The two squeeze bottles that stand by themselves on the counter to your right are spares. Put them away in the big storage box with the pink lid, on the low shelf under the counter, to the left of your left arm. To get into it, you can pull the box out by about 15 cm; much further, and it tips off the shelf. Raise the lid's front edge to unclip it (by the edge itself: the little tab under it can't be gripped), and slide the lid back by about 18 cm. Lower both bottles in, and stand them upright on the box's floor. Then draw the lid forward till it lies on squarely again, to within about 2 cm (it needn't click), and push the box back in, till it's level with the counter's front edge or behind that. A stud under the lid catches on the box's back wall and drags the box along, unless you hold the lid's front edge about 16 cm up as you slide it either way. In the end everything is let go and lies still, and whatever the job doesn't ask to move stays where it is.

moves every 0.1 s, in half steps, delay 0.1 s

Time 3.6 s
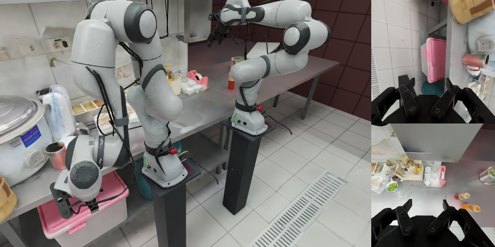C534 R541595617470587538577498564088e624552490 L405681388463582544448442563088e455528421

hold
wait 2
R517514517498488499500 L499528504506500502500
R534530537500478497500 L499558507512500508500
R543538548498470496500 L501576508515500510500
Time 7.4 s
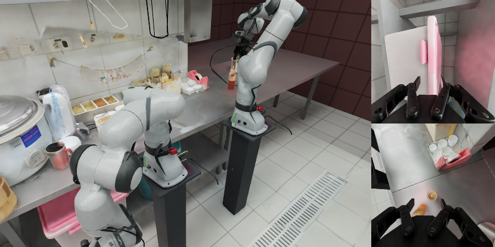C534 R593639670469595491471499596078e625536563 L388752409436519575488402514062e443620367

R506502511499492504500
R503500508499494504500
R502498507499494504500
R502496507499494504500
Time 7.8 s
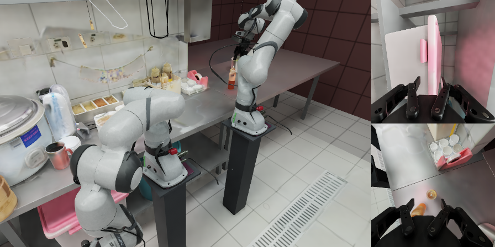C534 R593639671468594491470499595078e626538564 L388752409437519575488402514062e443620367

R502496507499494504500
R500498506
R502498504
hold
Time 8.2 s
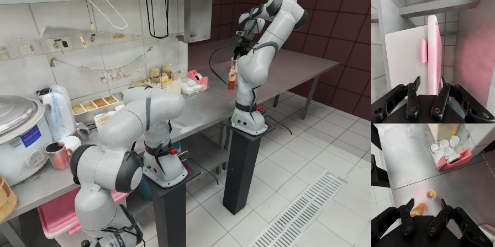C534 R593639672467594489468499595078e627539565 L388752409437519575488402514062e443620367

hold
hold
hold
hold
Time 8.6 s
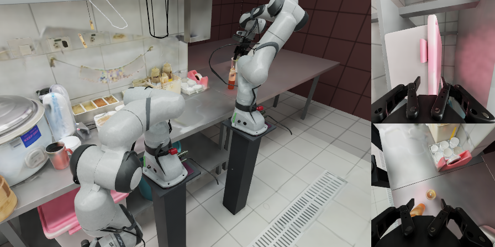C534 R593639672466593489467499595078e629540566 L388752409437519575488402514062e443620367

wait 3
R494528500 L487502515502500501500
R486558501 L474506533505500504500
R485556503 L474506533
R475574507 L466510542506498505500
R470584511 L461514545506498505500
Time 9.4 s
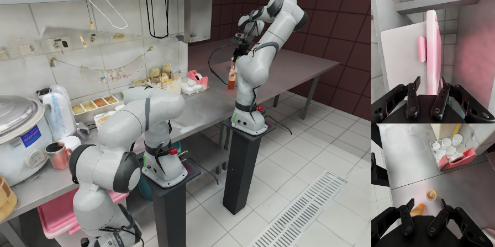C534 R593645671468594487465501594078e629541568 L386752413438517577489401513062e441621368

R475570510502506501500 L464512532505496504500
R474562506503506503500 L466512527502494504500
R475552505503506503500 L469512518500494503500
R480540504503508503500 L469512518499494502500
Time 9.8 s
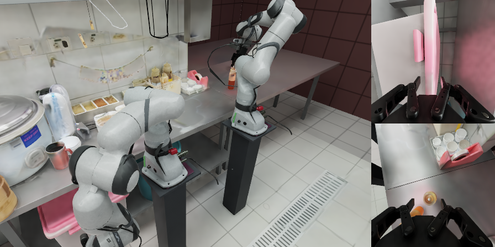C534 R590654672469594487464501593078e631544572 L383752418439514578490401510062e440624369

R483532504503508503500 L466512518499494502500e482512511
R486522507503508503460 L473514513497494500500e484510510
R489514506504508501460 L478514510496496502500
R491512508504506501460 L486512504
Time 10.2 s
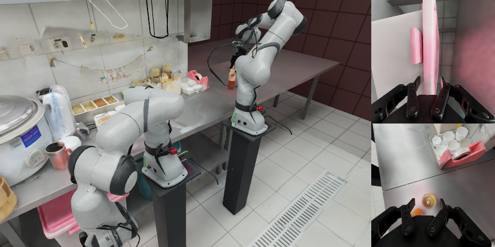C534 R589657671468594487465501594065e632545573 L381753421438513578490401509062e438624370

R492510506503506500460 L489512498496496502500
R492510506503506500460 L490512496496494502500
R492510506503508500460 L491510498497494500500
R492510506504506501460 L493510499
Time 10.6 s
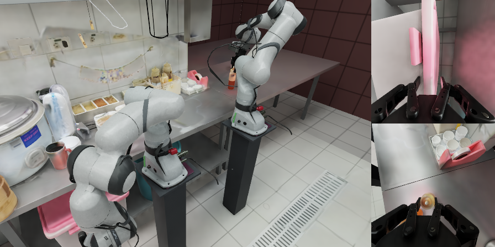C534 R589657672468594487466501594041e632545573 L380753421438513577491401509062e438625371

R492508503503504503460 L496508499
R493508502503502503460 L498508499
R494508500 L498504499
R494508500
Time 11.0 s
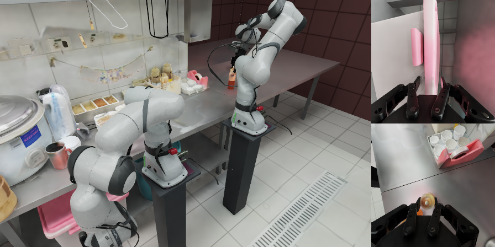C534 R589657672468594488468501595041e632545573 L380754421437514576491401510062e438625371

R494508500
R494508500
R494484500 L497498500500500500460
R494458500 L497498500500500500460
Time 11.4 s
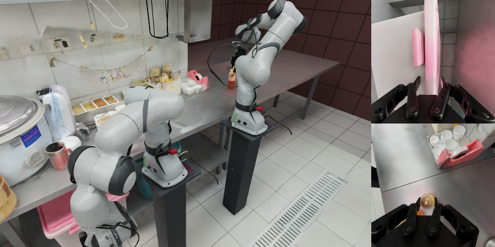C534 R589657672468594488468501595041e632545572 L379754421437514576490401510059e438625371

R494434500 L498498499500500500460
R497412497 L500498500500500500460
R501424493 L501498498500500500462
R504444490 L501498498500500500472
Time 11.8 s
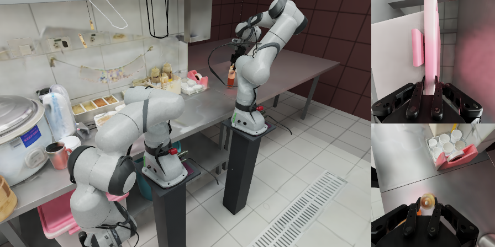C534 R588650674467594491467498594041e632544571 L379754421437514576491401511028e438625371

R502462489 L508498491500500500472
R499472486494500500490 L514498483500500500472
R498472487494500500490 L522498474
R498472487494500500490 L529498467
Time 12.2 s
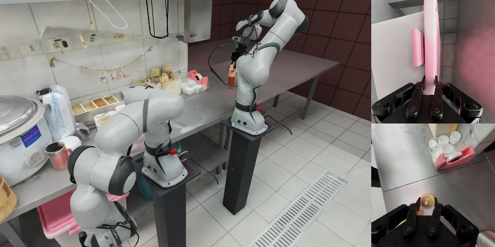C534 R588649673468594491467498594041e632543569 L379754421437514576491401511028e438625371

R499474492 L538498456
R502482494 L548498444e515496492
R503490497 L556498435e518496492
R503498497 L560498428
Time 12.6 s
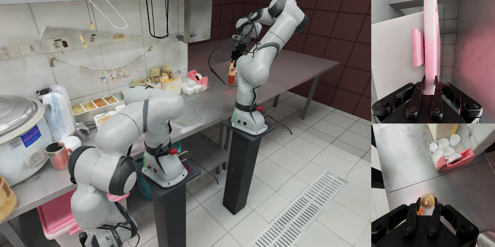C534 R588645672468594489468500595041e630542569 L381754419436514576491401510028e438626370

L560498428
L560498430
L559498432
L560498433
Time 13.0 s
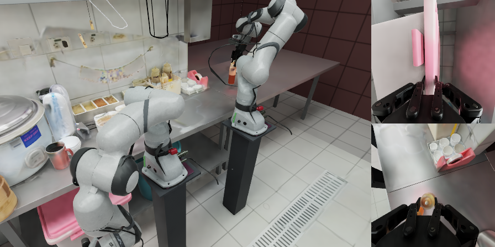C534 R588645672468594489468500595041e630542568 L386754412436514575492401511028e440626370

L560498433
L560498433
L560498433
L562498435
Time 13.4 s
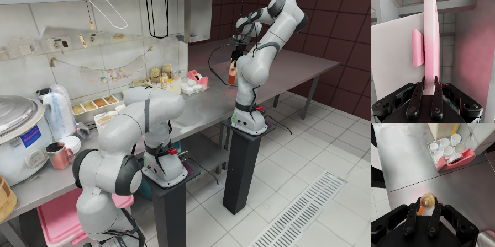C534 R588645672468594489467500595041e630542568 L390754407435514575492401511028e443626369

L561498436
L561498436
L561498436
L562498437
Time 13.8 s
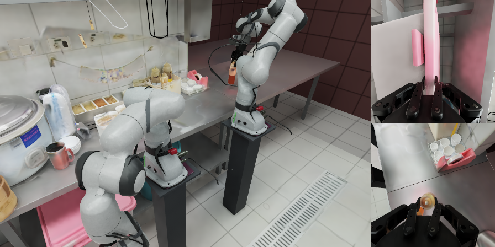C534 R588645672468594489467500594041e630542568 L395754401435514575492401512028e446626368

L558498442
L556498445
L552498449
L549498452
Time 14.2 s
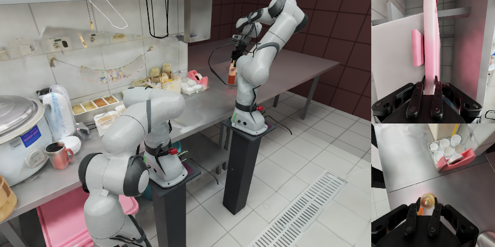C534 R588646672468594489467500594041e630542568 L399754396435514575492401512028e448627368

L545498457
L537498469
L528498480
L522498487
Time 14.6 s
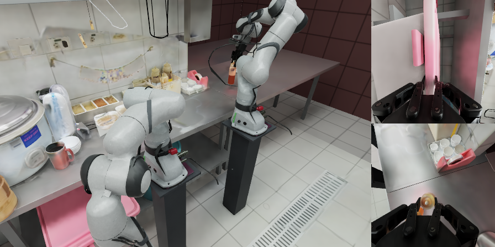C534 R588646672468594489467500594041e630542568 L400754394435514575492401511028e449627367

L518498492e514502496
L518498492e514502496
L519498493
L519498493
L519498493
L519498493
L519498493
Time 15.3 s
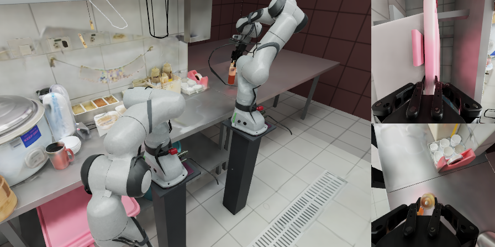C534 R588646672467594489467500595041e630542568 L400754394435514575492401511028e450627367

L518498492
L518500492
L514500493
L511500494
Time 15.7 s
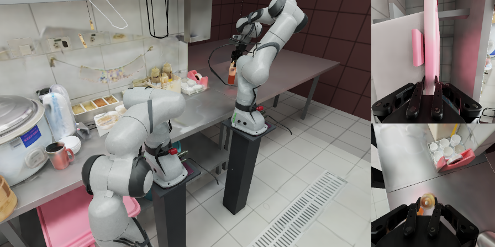C534 R588646672467594489467500595041e630542568 L401754394436514576491401510028e450627367

L508500494
L507500495
L507500495
L507500495
L507500495
L507500495
L507500495
L507500495
L507500495
L507500495
L507500495
R492500472 L505496497
R483498443 L504492495
R475496415 L503488497
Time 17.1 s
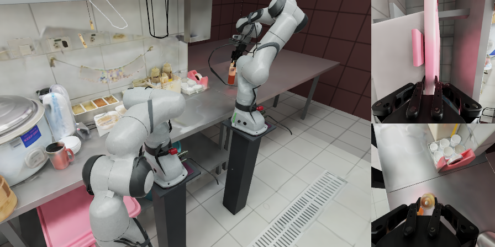C534 R587646670467594489467499594041e630541566 L402754393436514576491401510028e451627367

R480496425 L503486497
R474498420 L503482497
R466502417 L501478498
R454500410 L501474498
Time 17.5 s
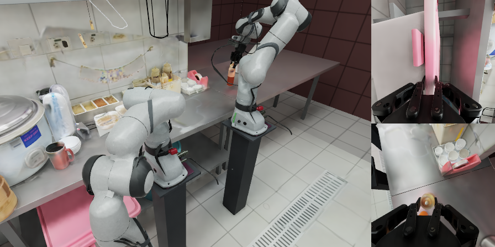C534 R584645660467594489466499594041e630538558 L402754393436514576491401510028e451627367

R462502428 L501472498
R456502428497506500490 L500458500
R451502428499506502490 L499444502498500499490
R439500421499506502490 L497432503
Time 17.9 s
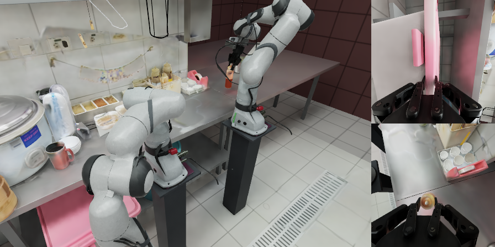C534 R578645650469594489465500594041e629536551 L402753393437514576491401510028e451626367

R447498436499506502490 L496436505
R441496436499506504490 L495434506495500496490
R437494435499506504490 L495434506493498496490
R430492429500506506490 L493430508493498496490
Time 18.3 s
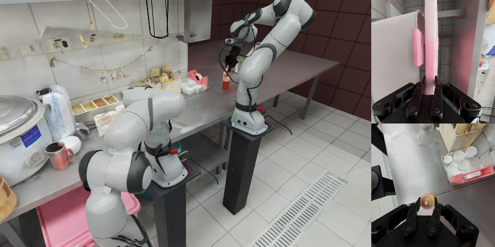C534 R570646641469595488466501594041e629535546 L402747393437514576490401510027e450619365

R442492442500504506490 L494438510494498498490
R440492441 L490436518
R436492439 L486436525496498499490
R427492432 L485432529
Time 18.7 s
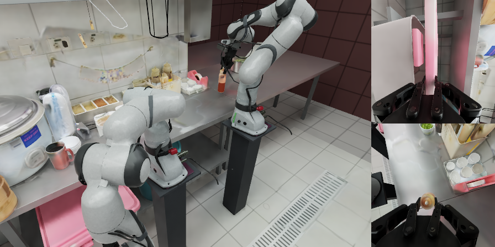C534 R561646633468594488466500594041e630536542 L403741391437517576488402513027e450611364

R441494443 L482440530
R439494442 L479436530496498499490
R438494441 L477434530494498498490
R430494434 L475430532494498498490
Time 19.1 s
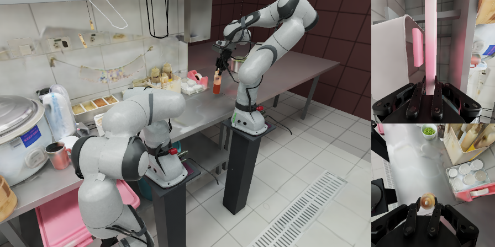C534 R552646626468594488465500594041e631536540 L403735392437519576487402514026e449605364

R442494445 L475438532
R440494441 L474436533496496499490
R436494439500506503490 L473436535494496498490
R425492430497506503490 L471432536494496498490
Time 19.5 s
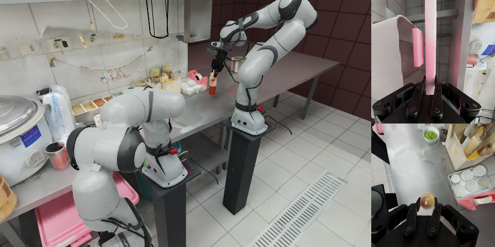C534 R543646618469594489465499594041e631536539 L402730393438521576486402516026e448597365

R438492441497506503490 L473438535496496499490
R435492438497504503490 L469438536496496499490
R432492438497504503490 L467438538494496498490
R424492429497504503490 L466436542494496498490
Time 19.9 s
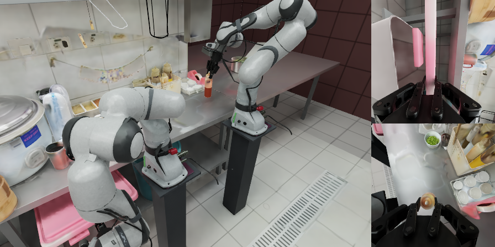C534 R534646611469595490466499594041e630536539 L401724394439524575484403518026e447590366

R438494441497504503490 L467442541496496499490e483426525
R437494438497504503490 L461450548496496499490
R436494434497506503490 L454460556496496499490
R428494427497506503490 L449464565
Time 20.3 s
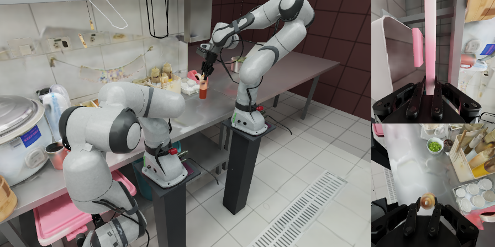C534 R525645603469594490466499594041e629535541 L398720396439526575483403520025e446584368

R442496439497504503490 L455470559
R441496436 L453474560
R440498435 L452476562497496500490
R432498428497506500490 L451476566
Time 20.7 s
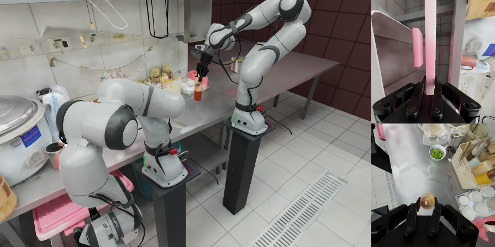C534 R516645595468594490466499594041e628534543 L394719401439527574482404520025e444582369

R446500440 L457476558497496500490
R446502440e479490521 L458476561
R443504437e472488523 L456476563496498499490
R435502428 L454478566
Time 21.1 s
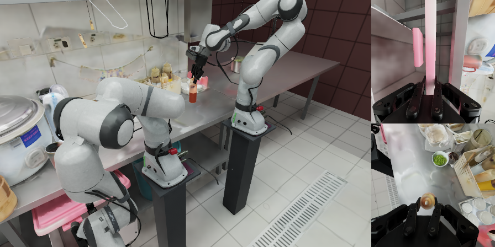C534 R508644587468594490466499594041e625533545 L390719406439528574481404521025e441581370

R448502441 L460478558
R449504440 L460480561
R446504440 L462482562496498499490
R437502432 L458486567
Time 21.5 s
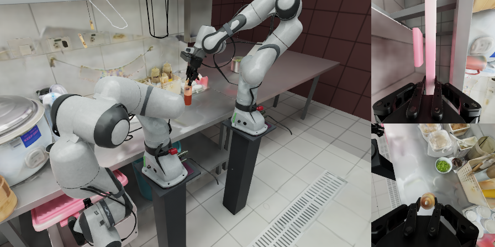C534 R499644577467594489466499594041e620531548 L384719411439530573480404522025e438580372

R446502446 L465484559
R445500444 L470494556
R439500445 L473504553
R432498435 L473516553
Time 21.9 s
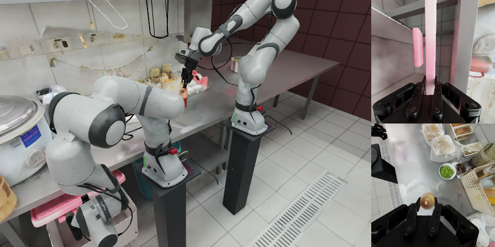C534 R492644569467594489466499594041e614529550 L380720415439531573479405523025e436581373

R444500449 L475516550
R441502446 L477526548
R438502444 L476536546
R432502435 L473546543
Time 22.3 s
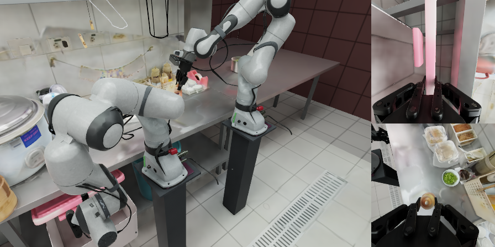C534 R484644560467594489466499594041e606527551 L379722419439530573480405523025e434583373

R442502447 L476542540
R441504446 L480552535
R438504444 L484560528499498502490
R430502434 L488570524
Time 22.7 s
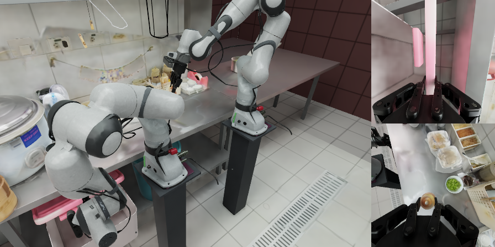C534 R476644552467594489466499594041e598525550 L377727421438529573481404521025e433589372

R442502445 L489562522
R441504443 L492568522
R436504442 L493570520500500500490
R430502434 L496576520
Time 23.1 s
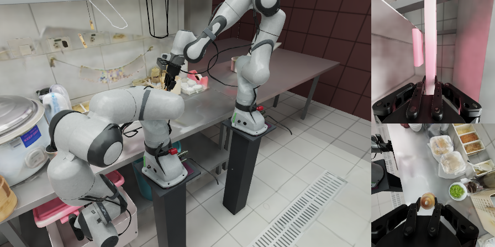C534 R467644543467594489466499594041e589524547 L376734422437527573482404521026e433596371

R441504446 L499566520
R445528450 L500564521501502498490
R451552455 L502564523503502500490
R453564457 L500562521
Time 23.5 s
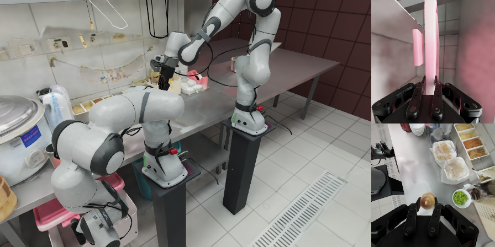C534 R460646536467594489466499594041e580524544 L375741421436527572483404520027e433604370

R464566469 L502550523503504500540
R474560481 L502536525501504498540
R484542494 L502524525501504498540
R490528499 L499512526501504498540
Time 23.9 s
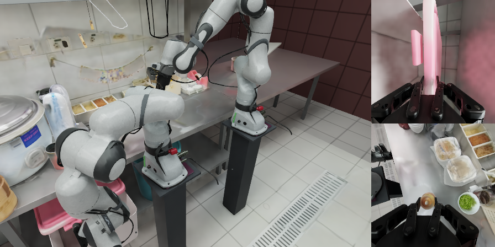C534 R456655532468594490468499595041e571525540 L376747421436526572483403520045e433610370

R493512499499498502536 L498504527500504500535
R494502495499498502536 L498500527500504500526
R497500495499498502536 L499500526500504500516
R500504494498500499527 L500500518500502500507
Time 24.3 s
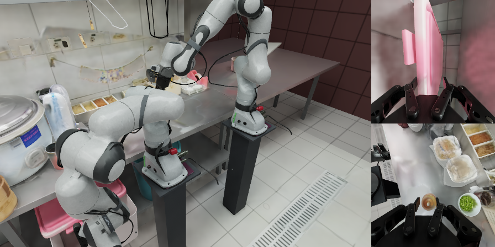C534 R455656532467594490468499595055e568526539 L376748422437526573483403520077e432611371

R502506494498500499517 L501498511
R505508494498500499507 L496496505
R505508494 L496494502
R505508497 L497494500
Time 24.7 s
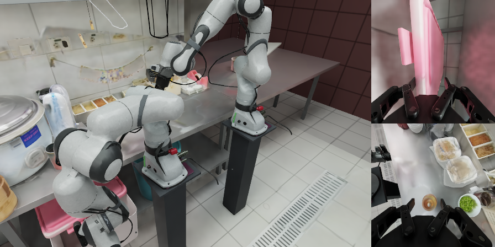C534 R455656532467594489468499595077e568526539 L376748424438527574482404520081e430611372

R504506498 L499492502
R503504500 L499492502
L499494502
L498494499
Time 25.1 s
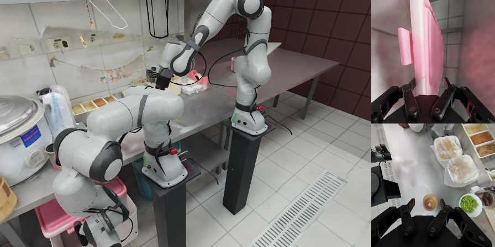C534 R455657531467594489468500595077e568526539 L376748424438527574483404520081e430611372

L498494499
R512474505 L515480476
R520448507 L534468458
R528430511 L547460443
R542404515 L559434438489502491500
